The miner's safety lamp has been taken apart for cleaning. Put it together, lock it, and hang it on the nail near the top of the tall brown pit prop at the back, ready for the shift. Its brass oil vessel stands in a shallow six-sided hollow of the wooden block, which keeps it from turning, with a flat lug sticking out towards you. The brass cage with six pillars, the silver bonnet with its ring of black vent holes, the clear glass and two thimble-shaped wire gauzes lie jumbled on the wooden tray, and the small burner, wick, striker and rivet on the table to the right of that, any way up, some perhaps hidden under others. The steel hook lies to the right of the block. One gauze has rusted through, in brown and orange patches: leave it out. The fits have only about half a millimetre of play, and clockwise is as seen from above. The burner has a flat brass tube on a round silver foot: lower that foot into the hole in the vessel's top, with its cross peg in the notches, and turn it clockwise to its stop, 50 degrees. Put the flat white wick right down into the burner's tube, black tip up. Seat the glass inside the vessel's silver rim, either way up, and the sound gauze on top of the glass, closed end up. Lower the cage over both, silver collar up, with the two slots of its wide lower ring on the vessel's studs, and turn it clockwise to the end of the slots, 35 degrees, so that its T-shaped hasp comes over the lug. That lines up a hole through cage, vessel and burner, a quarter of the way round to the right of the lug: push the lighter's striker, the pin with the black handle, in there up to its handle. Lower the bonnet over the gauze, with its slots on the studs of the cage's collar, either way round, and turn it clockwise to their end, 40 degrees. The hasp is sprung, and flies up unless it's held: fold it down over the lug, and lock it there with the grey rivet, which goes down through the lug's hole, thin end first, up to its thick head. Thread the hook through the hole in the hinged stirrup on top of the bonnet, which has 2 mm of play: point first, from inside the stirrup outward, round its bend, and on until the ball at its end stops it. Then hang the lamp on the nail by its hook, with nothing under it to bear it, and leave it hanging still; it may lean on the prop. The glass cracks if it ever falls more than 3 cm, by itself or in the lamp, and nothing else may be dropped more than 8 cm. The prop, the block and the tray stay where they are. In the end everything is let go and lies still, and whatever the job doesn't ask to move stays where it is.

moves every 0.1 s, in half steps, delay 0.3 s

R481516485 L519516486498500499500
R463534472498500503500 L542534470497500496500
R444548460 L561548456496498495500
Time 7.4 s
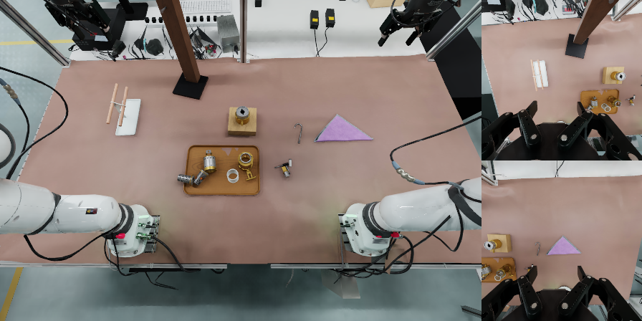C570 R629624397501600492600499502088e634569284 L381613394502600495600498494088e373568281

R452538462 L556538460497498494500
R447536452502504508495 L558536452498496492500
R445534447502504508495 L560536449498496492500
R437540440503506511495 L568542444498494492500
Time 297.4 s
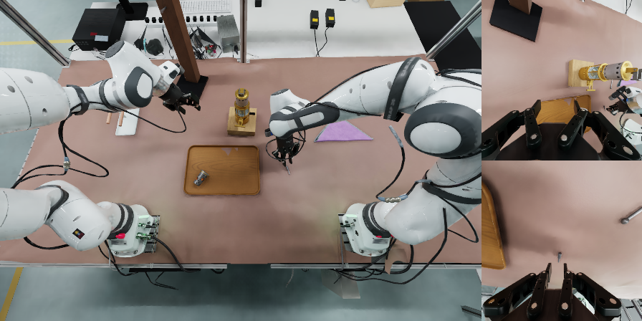C570 R554724325524582448591500541029e605585304 L444680372538592506592462497075e375566271

L531504497488498493500
L531506497488498493500
L528506499491500495500
L522506501495500497500
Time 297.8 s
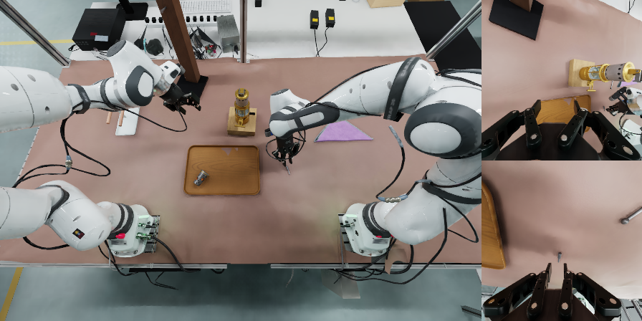C570 R554724325524582448591500541029e605585304 L445681372539592505592461499075e376566272

L516504500
L510502499
L505498496
L500496496
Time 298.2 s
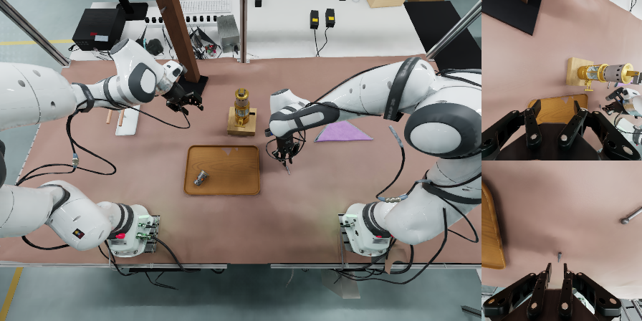C570 R554724325524582448591500541029e605585304 L448682373540591501591460502075e378567275

L497496496
L496496495
L496496495
L496496495
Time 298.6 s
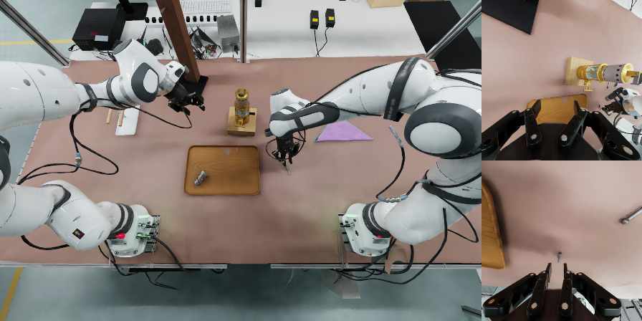C570 R554724325524582448591500541029e605585304 L449682373540591500591460501075e379567275

L496496495
L496496495
L496496495
L496498495
L496500495
L496502495
L497502498
hold
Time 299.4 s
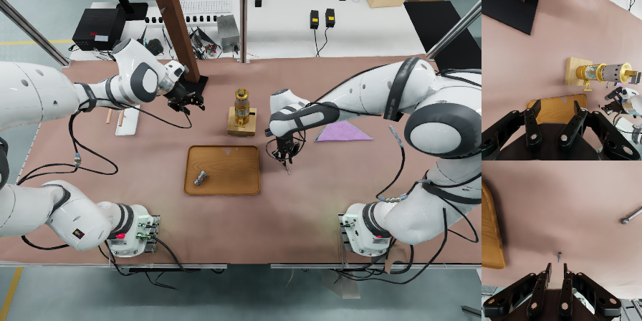C570 R554724325524582448591500541029e605585304 L449681372541591501591459501075e378567275

hold
L500500504
L500500504
L500500504
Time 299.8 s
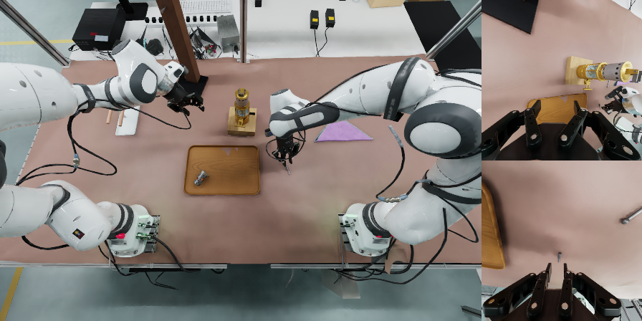C570 R555724325524582448591500541029e606584304 L449681372541591501591459501075e378567274

L500500504
L500500504
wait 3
R515492481
R528484465
R539478455
R537472459
R534476459
R528480463
R525488463
R521492466
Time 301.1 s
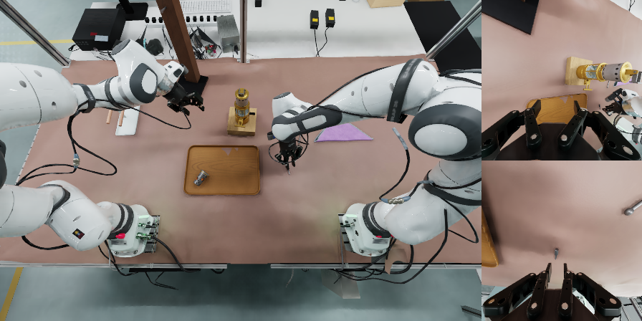C570 R559724321525581447591499542029e607583302 L449681372541591501591459501075e378567274

R517492469
R516490472
R515490474
R515488474501500503500
